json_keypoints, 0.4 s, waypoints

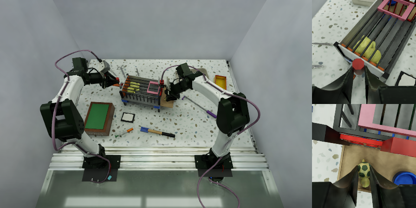R 342 -57 116, 1 70 -71, 100 -2 -1, 19. L 408 234 201, 38 -87 -32, -92 -38 -5, 17. Camera -113 11 860, 49 0 -87, 0 -100 0
{"right": {"points": [341.1, -141.6, 201.1, 322.8, -56.9, 116.0, 361.3, -57.6, 115.7]}, "left": {"points": [363.3, 338.3, 240.3, 391.5, 227.1, 200.5, 425.3, 241.0, 202.4]}}

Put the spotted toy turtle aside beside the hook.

{"right": {"points": [341.3, -141.6, 201.2, 332.3, -57.0, 116.0, 352.3, -57.3, 115.8]}, "left": {"points": [380.1, 346.4, 219.3, 413.6, 234.5, 190.0, 432.2, 241.8, 190.2]}}
